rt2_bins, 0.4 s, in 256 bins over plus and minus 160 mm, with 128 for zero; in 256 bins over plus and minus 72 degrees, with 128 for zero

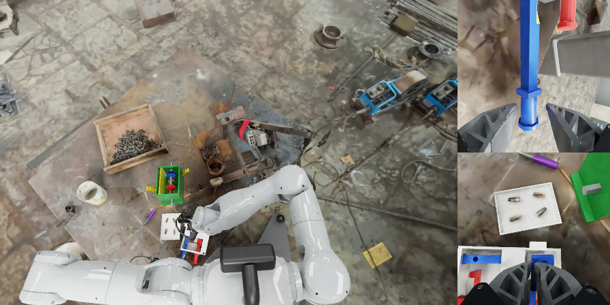R 213 201 106, 9 40 -91, 97 -24 -1, 5. L -9 270 43, -15 -69 -71, -19 -68 71, 29. Camera 51 39 1213, 41 -2 -91, -5 -100 -1

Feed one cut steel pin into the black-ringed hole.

0 144 83 147 134 126 128 255 144 151 151 129 122 125 192
